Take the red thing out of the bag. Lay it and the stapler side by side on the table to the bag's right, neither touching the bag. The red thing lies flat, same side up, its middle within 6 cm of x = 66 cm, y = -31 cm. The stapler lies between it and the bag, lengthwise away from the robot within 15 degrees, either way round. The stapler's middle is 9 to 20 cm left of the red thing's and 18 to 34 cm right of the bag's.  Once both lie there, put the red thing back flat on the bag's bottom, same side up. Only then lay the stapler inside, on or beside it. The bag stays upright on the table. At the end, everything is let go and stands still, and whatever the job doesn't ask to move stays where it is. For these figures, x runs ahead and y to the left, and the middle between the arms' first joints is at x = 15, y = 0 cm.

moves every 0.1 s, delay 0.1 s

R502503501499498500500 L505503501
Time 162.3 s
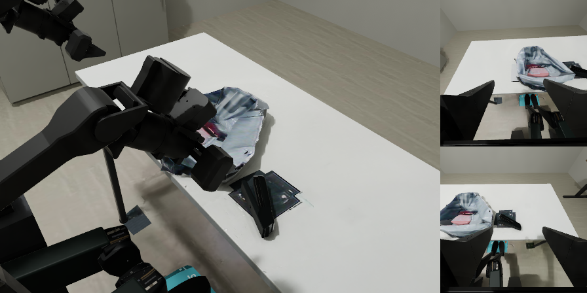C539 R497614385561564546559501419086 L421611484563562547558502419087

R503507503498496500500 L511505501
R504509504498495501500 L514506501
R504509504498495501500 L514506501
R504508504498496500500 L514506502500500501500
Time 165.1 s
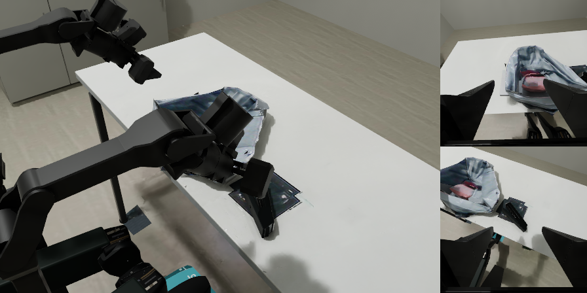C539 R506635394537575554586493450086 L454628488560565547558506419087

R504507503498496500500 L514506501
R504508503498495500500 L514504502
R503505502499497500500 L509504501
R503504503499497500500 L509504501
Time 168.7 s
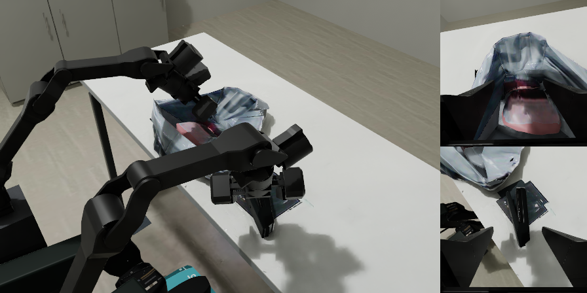C539 R518661404506588548600492502086 L488658490551572547558512420087

R502502501 L502504499
R502502502499498500500
R502504502499497500500
R503505502499497500500
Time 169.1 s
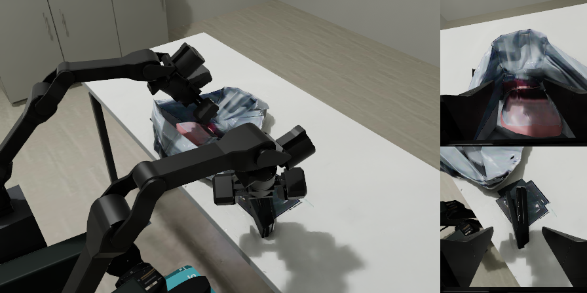C539 R518663405505588547600492504086 L488660490550573547558512420087

R502504502499497500500
R502504502
R502503502499498500500
R502503502
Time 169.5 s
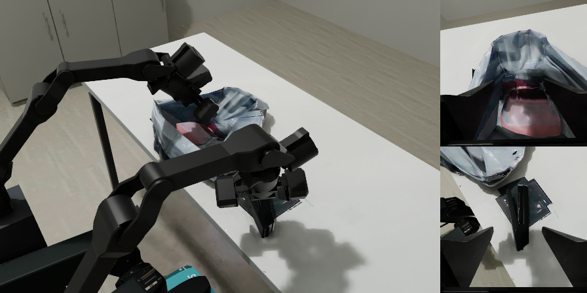C539 R519665405503589546599493508086 L489660490550573547558512420087

R502503501499498500500
R503503501499498500500
R502503502499497500500
R502503501
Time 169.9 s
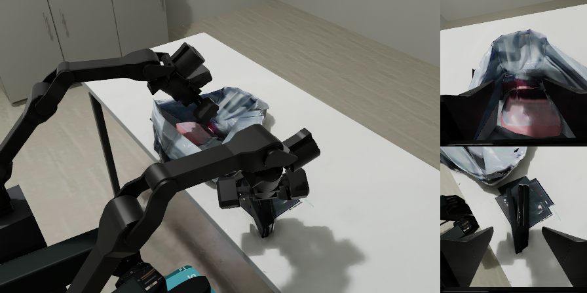C539 R520666406501589545599493512086 L489659490550573547558512420087

R503503501499498500500
R502503502
R502503502499498500500
R501503502
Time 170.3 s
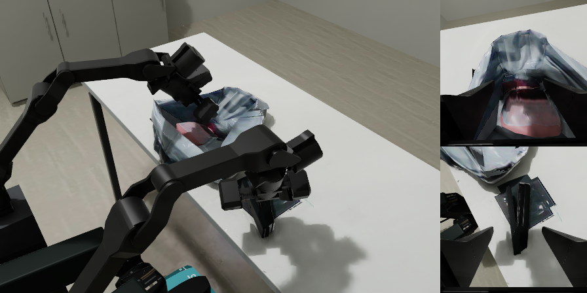C539 R520668407499590544599494514086 L489659490550573547558512420087

R502501501
hold
hold
hold
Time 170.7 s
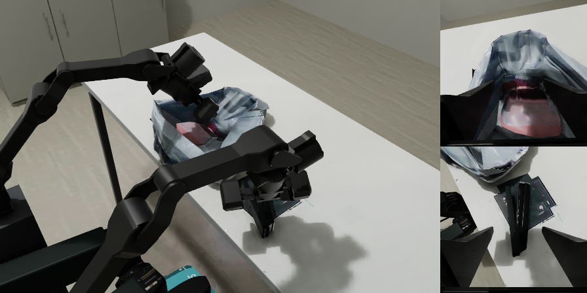C539 R521668407499590544599494515086 L489659490550573547558512420087

hold
R501499502500499499500
R501500505
R501500506501499498500
R501501505
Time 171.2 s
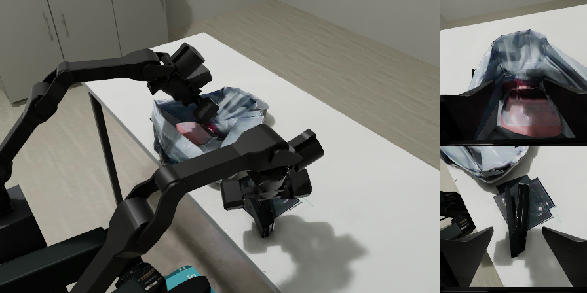C539 R521668408499590544598493516086 L489659490550573547558512420087

R501501504
R501499504501500499500
R501500505
R501501505
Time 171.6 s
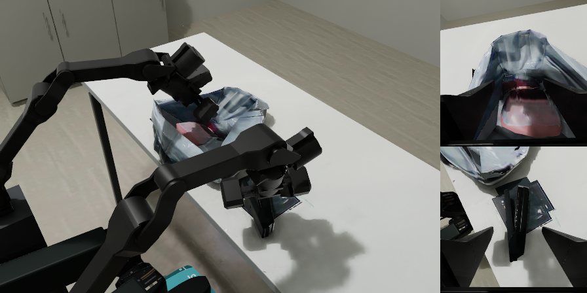C539 R522669410501589545598491517086 L489659490550573547558512420087

R501500504501500499500
R501500504
R501501504
R501500504501500498500
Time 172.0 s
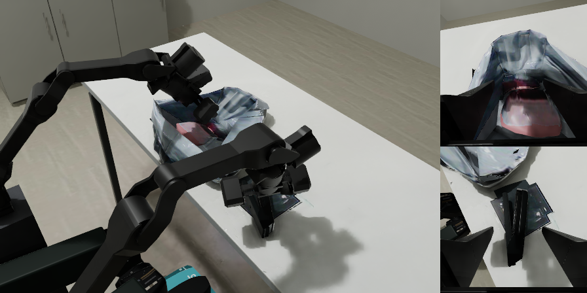C539 R522669412501589545598490517086 L489659490550573547558512420087

R500500505
R501500505
R501499503
hold
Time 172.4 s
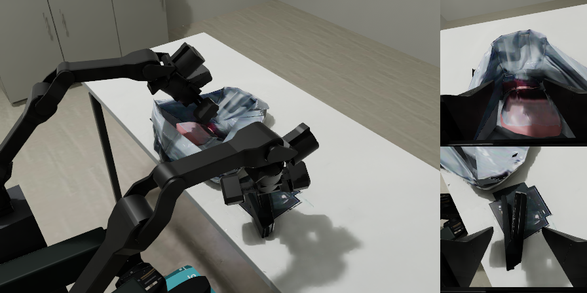C539 R522669413503589546598488517086 L489660490550573547558512420087

hold
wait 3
R500505500
R500509500499500501500
R499511499
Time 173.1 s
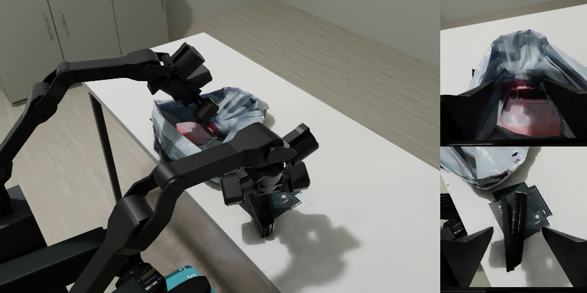C539 R522670413503589546598489517086 L489659490550573547558512420087

R500510499
R499509500499500501500
R500508500
R499506500500500501500
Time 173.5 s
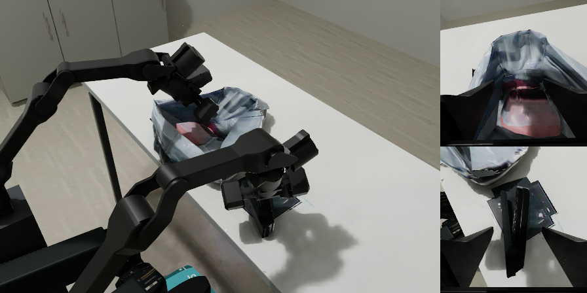C539 R522673413502589545598490517086 L489659490550573547558512420087

R499507499500501502500
R500506500
R499505500
R499505500499500501500
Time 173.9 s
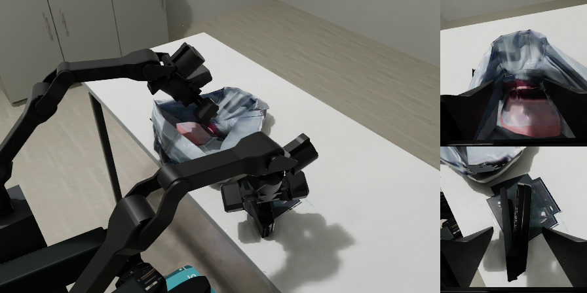C539 R522676413501589545598491516086 L489659490550573547558512420087

R500505500
R500504500
R500505499
R499506500
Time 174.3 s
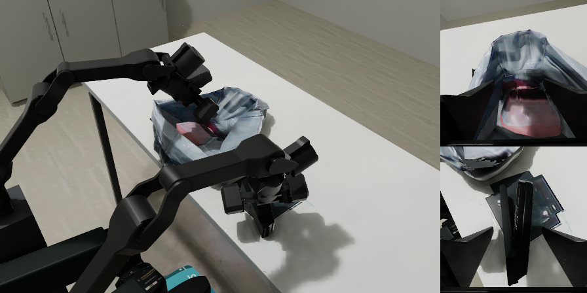C539 R522677413500590544598492516086 L489659490550573547558512420087

R499505500499500501500
R499505500
R500504500
R500504500
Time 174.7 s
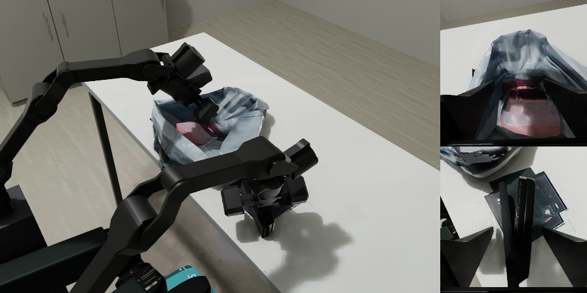C539 R522679413499590544598493516086 L489659490550573547558512420087

R500505499500501501500
R499502499
R499502500
hold
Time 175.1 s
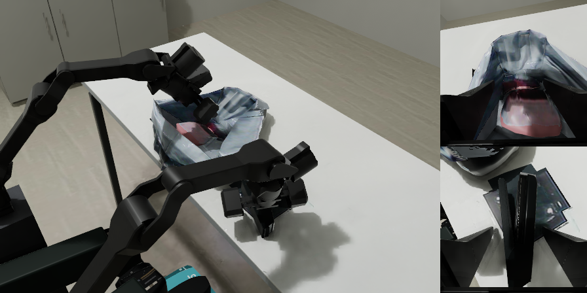C539 R522681413499590543599494515086 L489659490550573547558512420087

hold
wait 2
R500500500500499500460
R500500500500500500460
R500500500500500500460
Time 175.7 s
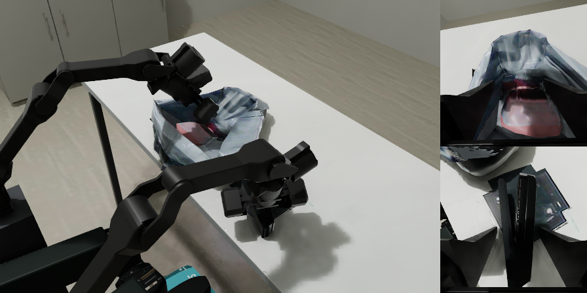C539 R522680413499590543599494515061 L489659490550573547558512420087

R499500500499500500460
R501500499499500500462
R500500500500500500464
R500500500500500500464
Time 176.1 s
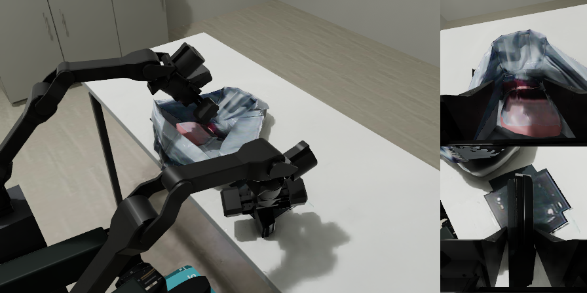C539 R521680413499590543599494515036 L489659490550573547558512420087

R500500500500500500464
hold
hold
hold
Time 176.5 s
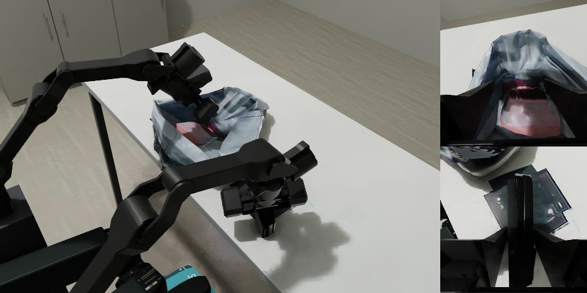C539 R521681413499590543599494515036 L489659490550573547558512420087

hold
R498489502500504500490
R497478504500508500490
R497482504500514500490
R497489504501517500490
R497497503500519500490
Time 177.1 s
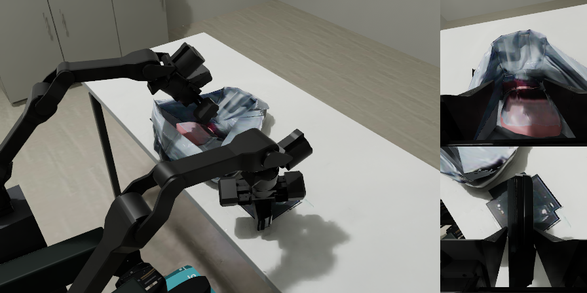C539 R521675414505591542600494502036 L489659490550573547558512420087

R498498503500519500490
R498497503500520499490
R497497504501519499490
R497498504501519500490
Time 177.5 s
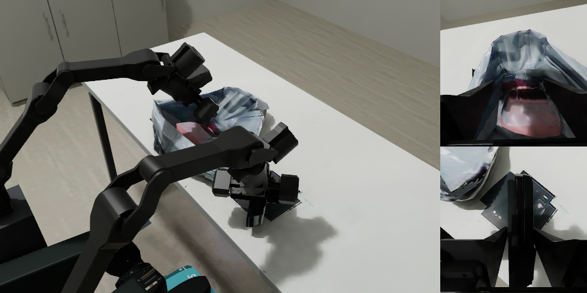C539 R520675415516591537597493475036 L489659490550573547558512420087

R496498505501519500490
R497498503500520500490
R497499503500520500490
R498499503500520500490
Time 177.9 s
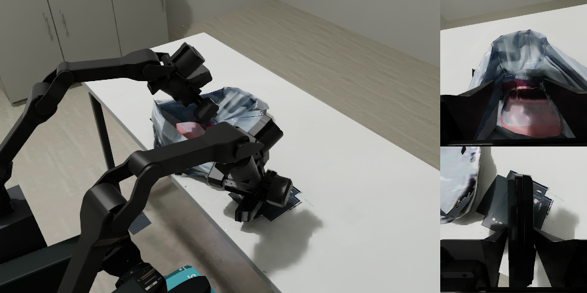C539 R518675416526592530586492450036 L489659490550573547558512420087

R498499503500519500490
R498499503501519499490
R498500502501519499490
R498502502500511500490
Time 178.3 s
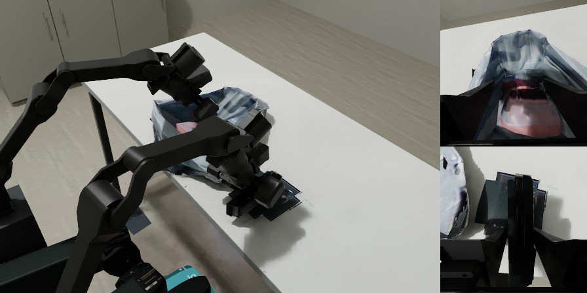C539 R517675417534592521570490429036 L489659490550573547558512420087

R499503502500504500490
R500503501
R499504501
R499503501
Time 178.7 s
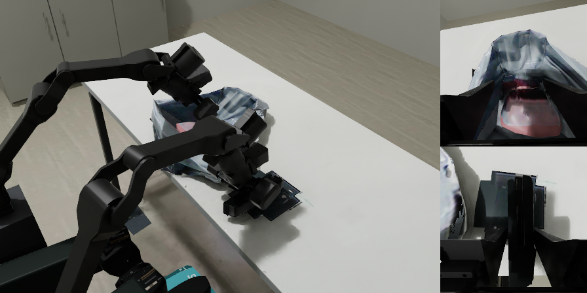C539 R517677418536592518565490425036 L489659490550573547558512420087

R499503501
R500503501
R500502501
R500502501
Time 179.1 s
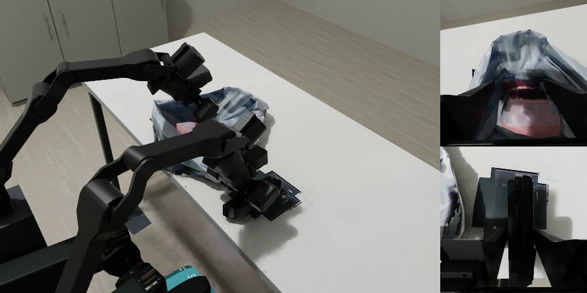C539 R517679418536592518565490425036 L489659490550573547558512420087

R499503500
R500503500
R499504501
R499502501
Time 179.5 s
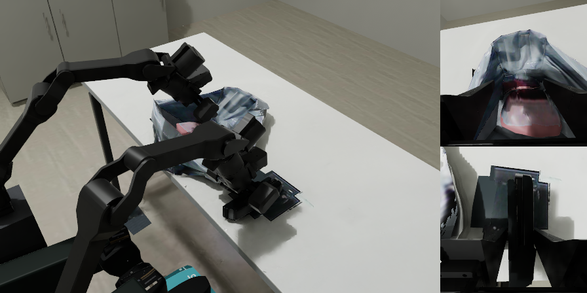C539 R517680418536591519565490425036 L489659490550573547558512420087

hold
hold
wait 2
R500501500500500500529
R500500500501500500529
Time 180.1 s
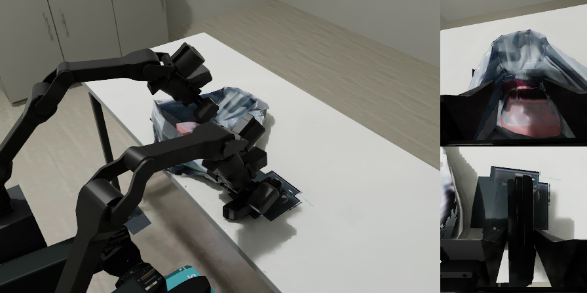C539 R517680418537591519565490425037 L489659490550573547558512420087

R500500500500500500528
R500500500500500500507
hold
hold
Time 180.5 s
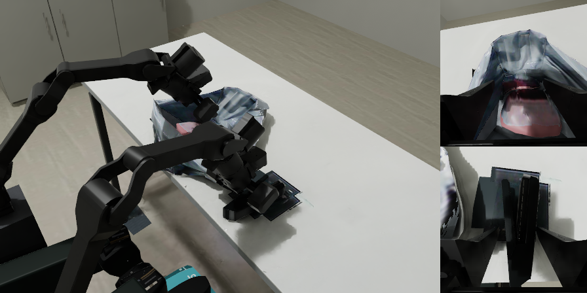C539 R517680418537591519565490425065 L489659490550573547558512420087

hold
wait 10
R497478497
R493456494
R490457499502504502483
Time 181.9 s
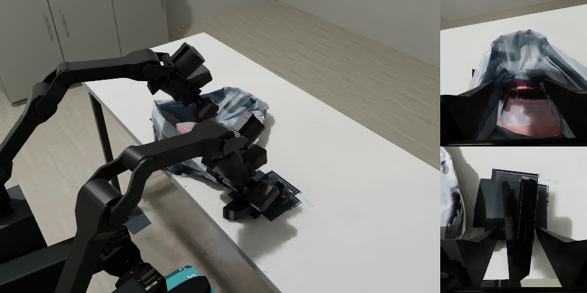C539 R516675418536591519565490425064 L489659490550573547558512420087

R488472503504509504483
R490487505506513506495
R492493505507516506506
R493495504507517507500
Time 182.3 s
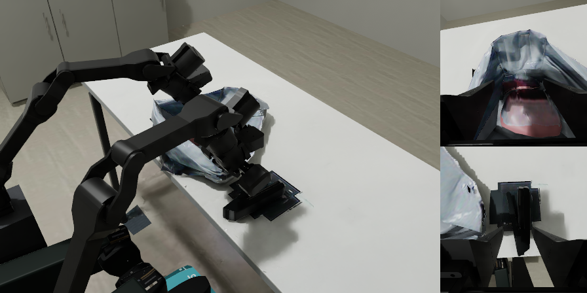C539 R512664419534592519555497416048 L489659490550573547558512420087

R493496505507517507500
R492497506507516507500
R491497507507516507500
R490497507507517507500
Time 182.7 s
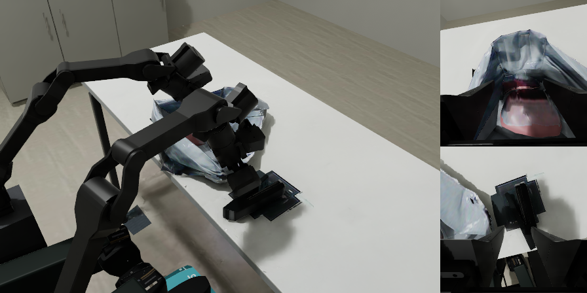C539 R509663421530593520533509406047 L489659490550573547558512420087

R490497508507517507500
R491497508507516507500
R491498508507516507500
R491498507507517507500
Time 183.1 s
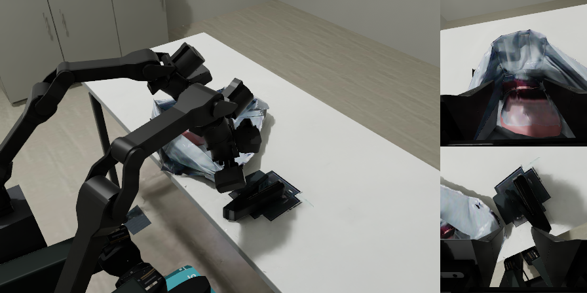C539 R505662424526594521509520402047 L489659490550573547558512420087

R491498507507517507500
R490498507507517507500
R491497507507516507500
R494498505505510504500
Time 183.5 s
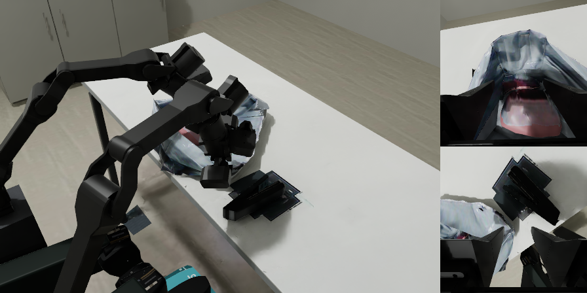C539 R502661427523594523483528405047 L489659490550573547558512420087

R495498504504509504500
R494499504504510504500
R494498505505510504500
R494499504504509504500
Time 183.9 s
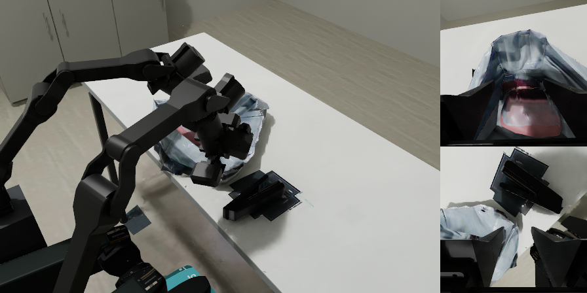C539 R499661429522594526466532412047 L489659490550573547558512420087

R495499505504509504500
R496498504504509504500
R496498504503508503500
R496498504503507503500
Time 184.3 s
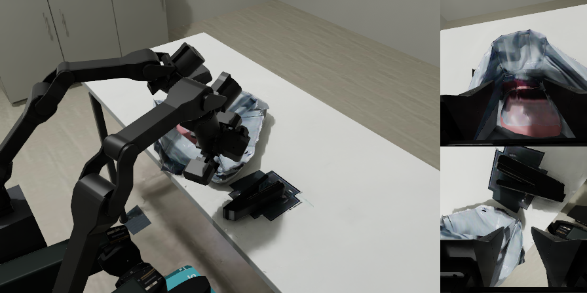C539 R497660430520594528454534418047 L489659490550573547558512420087

R496498503503506503500
R497499502503506503500
R496499503503506502500
R496499503503506502500
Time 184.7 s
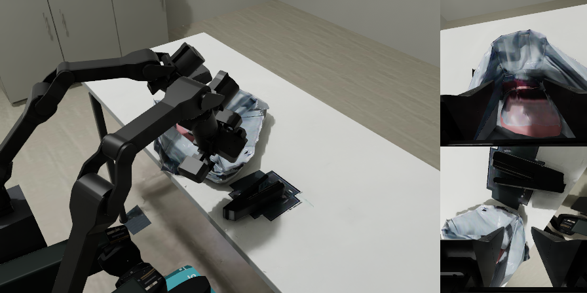C539 R496660431519594529447535423047 L489659490550573547558512420087

R497499502502504502500
R497499502502505502500
R498499502502506502500
R497499502502506503500
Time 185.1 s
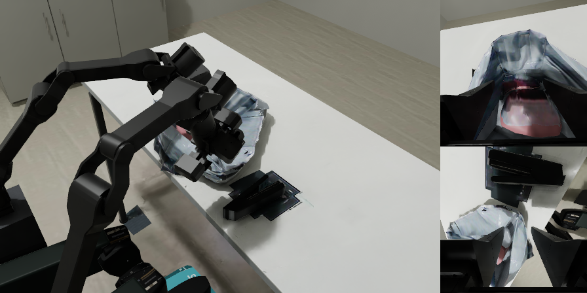C539 R495660432519593530441536428047 L489659490550573547558512420087

R497498503503506503500
R496498503503506502500
R497500502502505502500
R499499501
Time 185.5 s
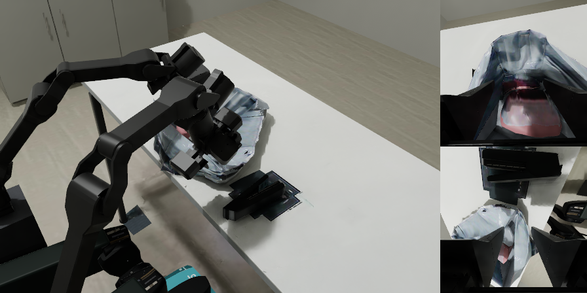C539 R493659434519593532433536435047 L489659490550573547558512420087

hold
hold
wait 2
R499505501
R499510501
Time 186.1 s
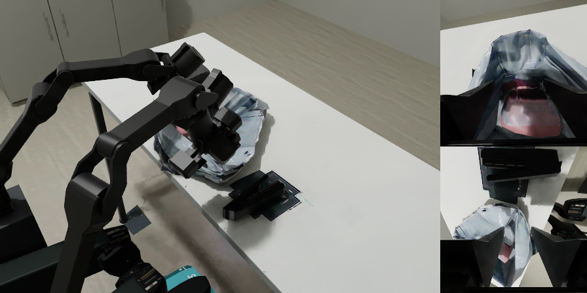C539 R493659433519593532432536436047 L489659490550573547558512420087

R499513501
R499511501500499500500
R500509501
R500509501
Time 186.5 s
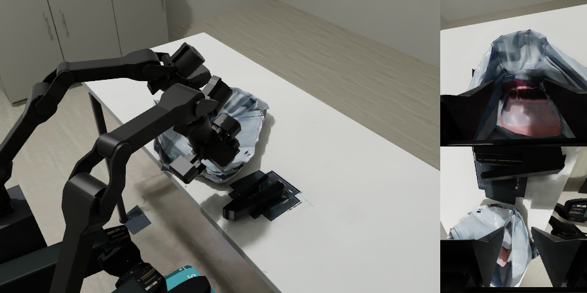C539 R493664434519593532433536435047 L489659490550573547558512420087

R500507501
R500506501
R501506501
R500507502
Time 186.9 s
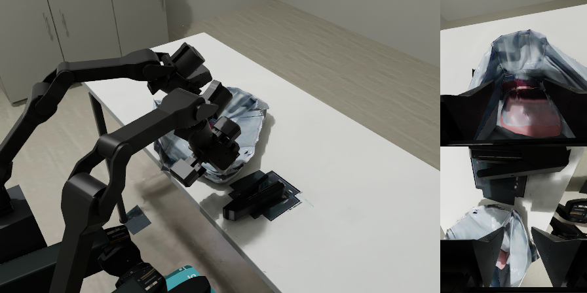C539 R493667434518593532433536435047 L489659490550573547558512420087

R501505502
R501505502
R501505502
R501506501
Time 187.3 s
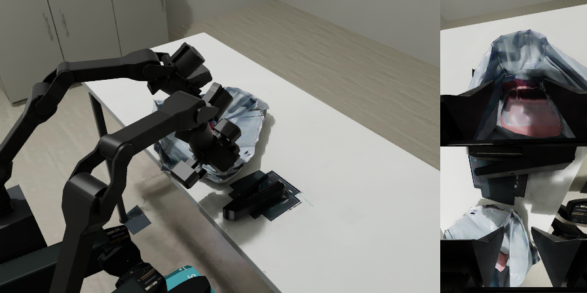C539 R493668435519593532433536435047 L489659490550573547558512420087

R501505501
R501505501
R501505501
R501505501
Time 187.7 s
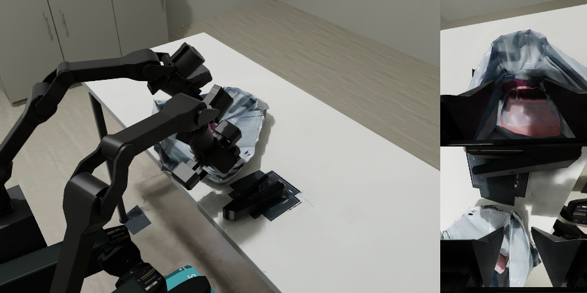C539 R493670435519593532433536435047 L489659490550573547558512420087

R501505502
R501505502
R501505501
R501504501
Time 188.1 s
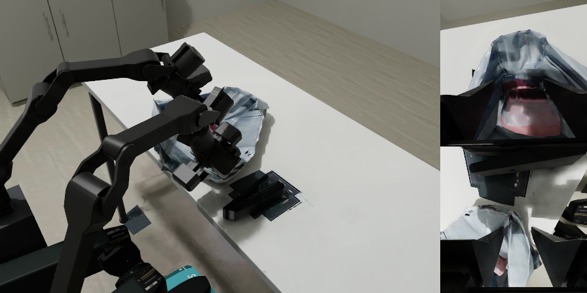C539 R494672436518593532433536435047 L489659490550573547558512420087

R500503501
hold
hold
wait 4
R500499500500500500460
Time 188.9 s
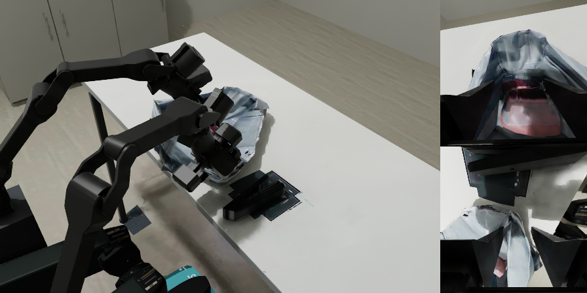C539 R494673436518593532433536435047 L489659490550573547558512420087

R500499500500500500460
R500500500500499500468
R500500500500500500480
R500500499500500500482
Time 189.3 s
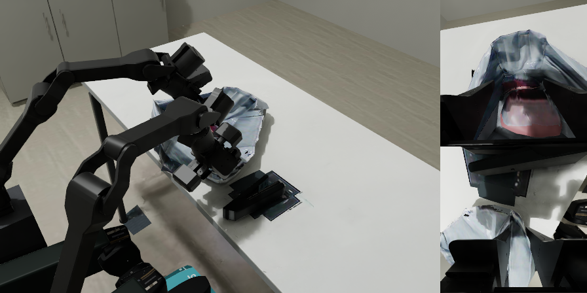C539 R494672436519593532433536435019 L489659490550573547558512420087

R500500500500500500482
R500501500500500500482
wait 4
L501505496502502503500
L503509493504504505500
